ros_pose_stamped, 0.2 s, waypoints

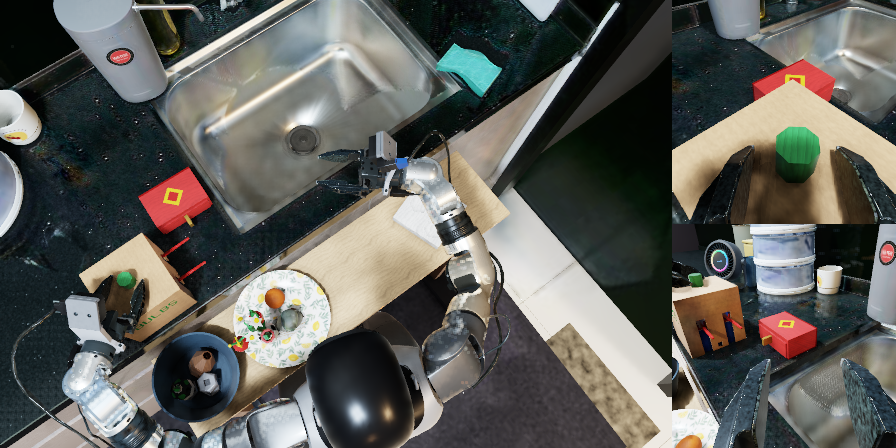R 378 -62 164, 37 93 6, 93 -37 -1, 44. L 301 314 140, 85 -43 -30, -45 -89 3, 50. Camera 4 45 1070, 29 -10 -95, -33 -95 0
right_pose: {position: {x: 0.3776, y: -0.0622, z: 0.1638}, orientation: {x: -0.569, y: -0.380, z: -0.602, w: 0.411}}
right_gripper: {position: 0.0437}
left_pose: {position: {x: 0.3011, y: 0.3144, z: 0.1399}, orientation: {x: 0.786, y: -0.175, z: 0.574, w: 0.149}}
left_gripper: {position: 0.0499}

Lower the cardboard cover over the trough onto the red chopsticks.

right_pose: {position: {x: 0.3776, y: -0.0623, z: 0.1637}, orientation: {x: -0.569, y: -0.380, z: -0.602, w: 0.411}}
right_gripper: {position: 0.0438}
left_pose: {position: {x: 0.3020, y: 0.3136, z: 0.1434}, orientation: {x: 0.782, y: -0.181, z: 0.579, w: 0.146}}
left_gripper: {position: 0.0504}
